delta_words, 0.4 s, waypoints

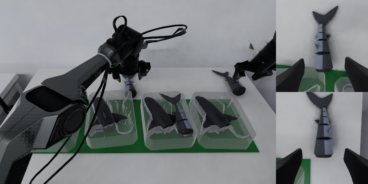R 413 419 513, -1 94 34, 100 1 2, 70. L -31 415 505, -3 91 41, 99 -3 14, 68. Camera 507, 0 70 72, 100 0 0

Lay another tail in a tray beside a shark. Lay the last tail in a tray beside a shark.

R right 1 down 60 away 2 cw 1 open 1 L down 60 away 5 tipnear 3 tipleft 1 open 1
